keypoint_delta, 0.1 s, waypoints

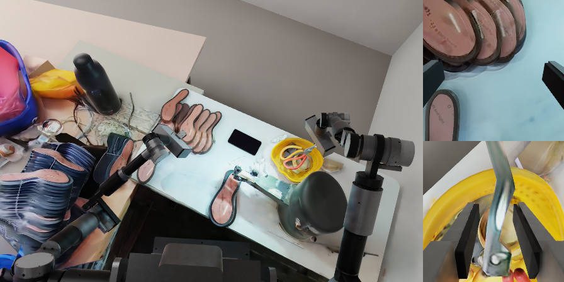R 485 1204 495, 26 96 7, 39 -4 -92, 22. L -94 1196 502, 33 88 33, 70 0 -71, 64. Camera 1356, 2 92 39, 100 -2 0

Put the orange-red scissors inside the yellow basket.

R505540494508499482492501522 L500501499501499500501499500
